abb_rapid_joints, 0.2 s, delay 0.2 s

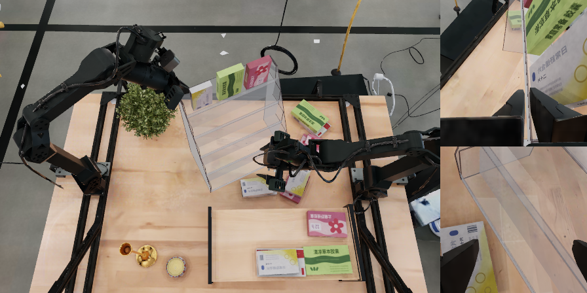R joints -3 79 43 -10 10 -5, 59 -100 123, 23 65 -73, 97 -12 20, 76. L joints 41 84 92 -55 19 -1, 195 126 323, 15 -71 -69, -86 -44 27, 3. Camera -291 17 1058, 39 2 -92, 2 -100 -1
T_ROB_R: MoveAbsJ [-3.5,78.6,42.5,-10.3,10.0,-5.1], vmax, fine, tool0;
T_ROB_R: g_MoveTo 76.4;
T_ROB_L: MoveAbsJ [40.8,84.5,92.1,-55.0,19.4,-1.2], vmax, fine, tool0;
T_ROB_L: g_MoveTo 3.0;

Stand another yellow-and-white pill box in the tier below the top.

T_ROB_R: MoveAbsJ [-3.1,90.6,49.2,-21.9,-4.8,-10.0], vmax, fine, tool0;
T_ROB_R: g_MoveTo 77.9;
T_ROB_L: g_MoveTo 0.0;
